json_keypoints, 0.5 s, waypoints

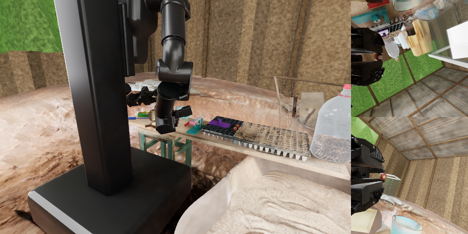R 234 -54 189, 82 49 30, 39 -10 -92, 32. L 270 -7 195, 24 -95 19, -41 8 91, 18. Camera -701 -649 447, 82 48 -32, 51 -86 0
{"right": {"points": [135.5, -112.6, 153.2, 224.1, -51.7, 212.3, 244.2, -56.8, 164.9]}, "left": {"points": [241.1, 107.1, 171.9, 262.5, -5.5, 212.2, 278.2, -8.5, 177.6]}}

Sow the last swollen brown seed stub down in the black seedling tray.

{"right": {"points": [135.6, -113.4, 153.0, 224.1, -52.2, 212.3, 244.4, -57.5, 164.5]}, "left": {"points": [236.8, 98.1, 171.0, 264.3, -13.4, 207.3, 272.2, -15.6, 189.1]}}
